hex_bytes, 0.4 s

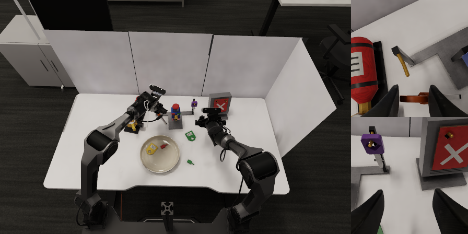R 174 867 578, -2 59 81, 100 1 1, 51. L -94 861 634, 6 87 49, 91 16 -39, 29. Camera 1028, 1 83 55, 100 -1 0

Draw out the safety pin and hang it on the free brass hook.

8007FB7FE8018018017F08177D484C81E80180CC62
